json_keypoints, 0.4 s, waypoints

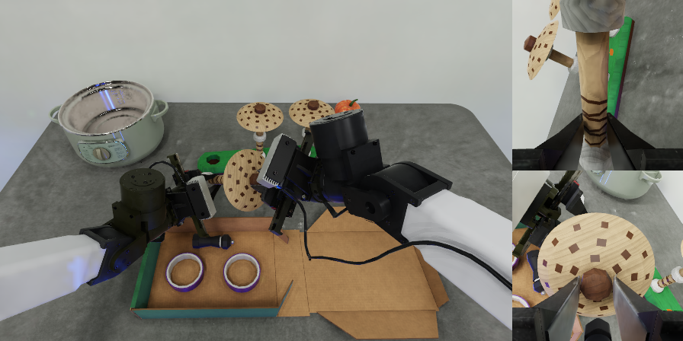R 382 -42 217, 48 64 -59, 87 -38 31, 26. L 444 51 137, 77 -52 -36, -55 -28 -78, 18. Camera 73 -34 605, 65 0 -76, 0 -100 0
{"right": {"points": [324.2, -119.0, 287.5, 362.1, -33.0, 209.4, 402.5, -50.4, 223.6]}, "left": {"points": [351.5, 113.4, 180.0, 433.8, 45.1, 122.4, 454.8, 55.9, 152.1]}}

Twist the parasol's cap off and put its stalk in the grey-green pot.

{"right": {"points": [323.2, -119.4, 289.7, 374.5, -43.1, 211.9, 389.4, -42.0, 225.3]}, "left": {"points": [351.1, 112.8, 180.2, 438.1, 46.5, 129.8, 449.2, 52.2, 145.5]}}
